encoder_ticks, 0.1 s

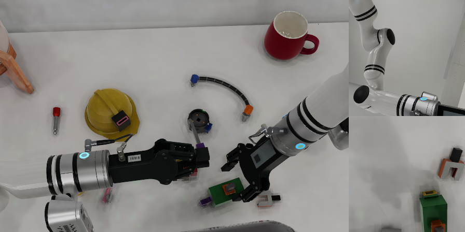R joints 38 87 -121 -75 89 75 111, 276 -112 92, -16 48 -86, -98 -14 10, 53. L joints -23 -111 107 53 -128 -79 190, 279 -43 237, 1 -100 1, -24 -1 -97, 12. Camera 98 21 775, 43 -5 -90, -12 -99 0
2481,3042,666,1196,3061,2902,3306,53,1788,786,3260,2651,593,1151,4214,12

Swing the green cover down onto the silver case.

2466,3035,645,1133,3011,2873,3319,54,1788,786,3260,2651,593,1151,4214,0
